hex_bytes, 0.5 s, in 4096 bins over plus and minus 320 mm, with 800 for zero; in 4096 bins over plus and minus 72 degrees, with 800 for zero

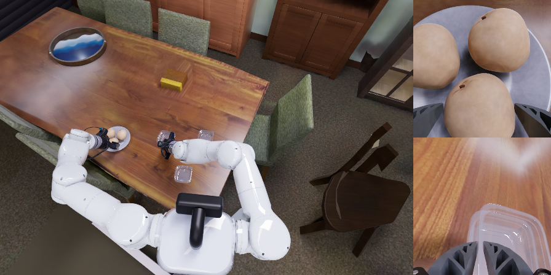R -233 1156 635, -52 68 52, 21 -48 85, 4. L -530 1170 648, 17 87 47, 94 0 -34, 64. Camera 1208, 1 86 51, 100 -1 0

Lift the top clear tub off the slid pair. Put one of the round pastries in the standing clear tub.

86284F7887FE80D80BFFF82B8027BE8027FB8015C7
